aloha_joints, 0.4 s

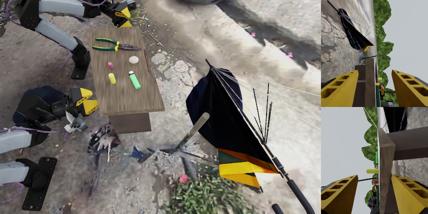R joints 70 67 19 53 47 94, 220 -58 231, 92 39 6, 0 14 -99, 66. L joints 37 62 33 15 74 -72, 299 337 255, 80 -60 -7, 0 -11 99, 66. Camera 516 -458 843, -7 52 -85, 100 7 -4
[0.651, 1.075, 0.574, 0.268, 1.288, -1.255, 0.71, 1.216, 1.165, 0.329, 0.916, 0.815, 1.645, 0.71]

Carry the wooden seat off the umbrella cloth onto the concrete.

[0.716, 1.055, 0.539, 0.205, 1.331, -1.221, 0.72, 1.250, 1.076, 0.251, 0.849, 0.786, 1.650, 0.71]
